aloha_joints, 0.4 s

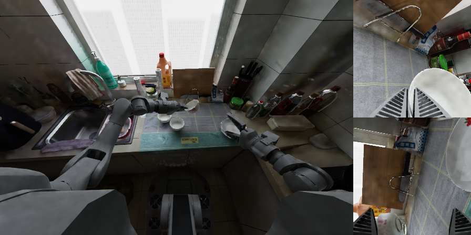R joints -108 -16 31 -138 117 -27 -15, 403 -269 176, 89 30 -35, -31 -20 -93, 118. L joints 38 23 12 -98 -102 58 27, 563 -43 144, 43 -77 -48, -12 -57 81, 9. Base. Head 0 50. Camera 50 25 650, 64 0 -76, 1 -100 0
[0.657, 0.404, 0.213, -1.716, -1.781, 1.019, 0.468, 0.07, -1.888, -0.275, 0.535, -2.416, 2.038, -0.471, -0.255, 0.98, 0.000, 0.000, 0.000, 0.000, 0.864]

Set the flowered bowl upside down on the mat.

[0.778, 0.343, 0.133, -1.764, -2.014, 0.920, 0.605, 0.00, -1.811, -0.374, 0.541, -2.316, 1.987, -0.587, -0.079, 1.00, 0.000, 0.000, 0.000, 0.000, 0.864]
